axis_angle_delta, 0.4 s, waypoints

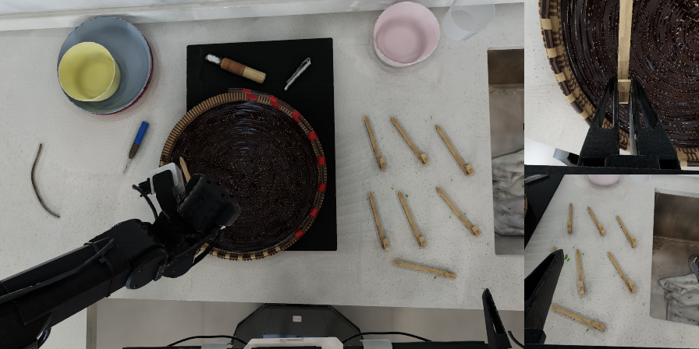R 140 -323 207, 94 6 -34, 7 -100 3, 101. L 275 148 91, 24 8 -97, 30 -95 -1, 7. Camera 297 -26 706, 6 9 -99, -6 -99 -10

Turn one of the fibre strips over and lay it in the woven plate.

left position: 4.5 -13.3 -1.1; rotation: 0.01 0.00 1.00 11.8; gripper: 0.0
